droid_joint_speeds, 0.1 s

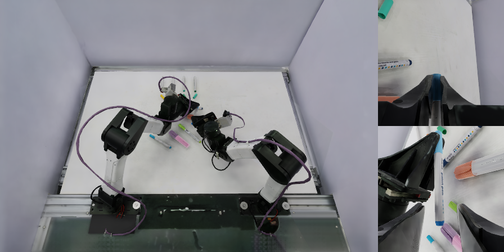R joints 43 99 38 38 27 74, 359 -32 90, 91 24 -34, -19 -49 -85, 39. L joints -31 122 63 43 6 -61, 457 -24 82, 76 -59 -27, -9 -51 86, 11. Camera -164 13 954, 50 -1 -87, 0 -100 1

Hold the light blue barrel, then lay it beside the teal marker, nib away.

[0.05, 0.11, 0.07, 0.04, 0.04, 0.02, 0.58, 0.01, -0.01, -0.01, 0.00, 0.01, 0.00, 1.00]
